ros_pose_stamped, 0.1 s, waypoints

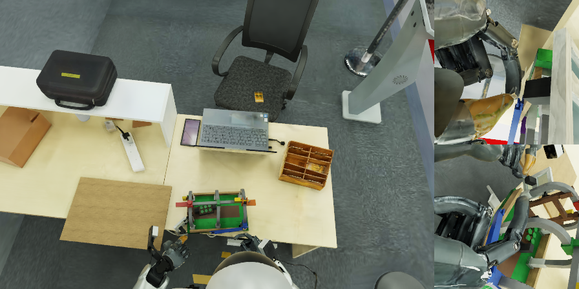R 239 -32 177, 2 99 11, 99 0 -13, 39, tips 26 106 128, 18 150 137, 2 107 74, -19 110 78, -39 109 74. L 290 170 62, 67 -71 22, -13 18 98, 0, tips 56 -123 106, 54 -131 125, 28 -105 68, 7 -114 72, -12 -119 68. Camera 74 43 1320, 46 1 -89, 5 -100 1
right_pose: {position: {x: 0.2392, y: -0.0322, z: 0.1770}, orientation: {x: -0.505, y: -0.435, z: -0.497, w: 0.556}}
right_gripper: {position: 0.0386}
right_thumb: {thumb_x: 0.0259, thumb_y: 0.1055, thumb_z: 0.1279}
right_index: {index_x: 0.0182, index_y: 0.1501, index_z: 0.1368}
right_middle: {middle_x: 0.0020, middle_y: 0.1071, middle_z: 0.0740}
right_ring: {ring_x: -0.0195, ring_y: 0.1100, ring_z: 0.0778}
right_little: {little_x: -0.0395, little_y: 0.1086, little_z: 0.0742}
left_pose: {position: {x: 0.2898, y: 0.1703, z: 0.0623}, orientation: {x: 0.578, y: 0.239, z: 0.279, w: 0.729}}
left_gripper: {position: 0.0000}
left_thumb: {thumb_x: 0.0560, thumb_y: -0.1227, thumb_z: 0.1057}
left_index: {index_x: 0.0536, index_y: -0.1310, index_z: 0.1248}
left_middle: {middle_x: 0.0284, middle_y: -0.1052, middle_z: 0.0676}
left_ring: {ring_x: 0.0073, ring_y: -0.1143, ring_z: 0.0721}
left_little: {little_x: -0.0124, little_y: -0.1195, little_z: 0.0682}

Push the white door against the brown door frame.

right_pose: {position: {x: 0.2393, y: -0.0323, z: 0.1771}, orientation: {x: -0.504, y: -0.436, z: -0.496, w: 0.556}}
right_gripper: {position: 0.0404}
right_thumb: {thumb_x: 0.0262, thumb_y: 0.1068, thumb_z: 0.1272}
right_index: {index_x: 0.0182, index_y: 0.1495, index_z: 0.1367}
right_ring: {ring_x: -0.0195, ring_y: 0.1100, ring_z: 0.0777}
left_pose: {position: {x: 0.2899, y: 0.1703, z: 0.0631}, orientation: {x: 0.578, y: 0.238, z: 0.281, w: 0.728}}
left_thumb: {thumb_x: 0.0561, thumb_y: -0.1224, thumb_z: 0.1060}
left_index: {index_x: 0.0535, index_y: -0.1306, index_z: 0.1246}
left_ring: {ring_x: 0.0073, ring_y: -0.1143, ring_z: 0.0719}
left_little: {little_x: -0.0124, little_y: -0.1195, little_z: 0.0681}
